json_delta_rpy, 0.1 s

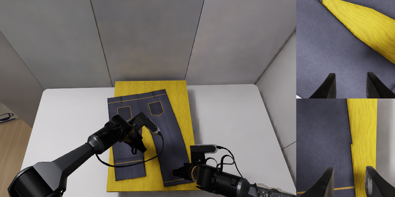R 173 -154 137, 33 -1 -94, 1 -100 2, 29. L 295 67 163, 25 -12 -96, -73 -67 -11, 29. Camera -12 15 941, 53 -1 -85, -2 -100 0

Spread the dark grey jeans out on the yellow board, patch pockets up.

{"right": {"grip": 0.30}, "left": {"position": {"x": -7.4, "y": 3.7, "z": -2.2}, "rotation": {"roll": 0.2, "pitch": 0.2, "yaw": -4.0}, "grip": 0.30}}
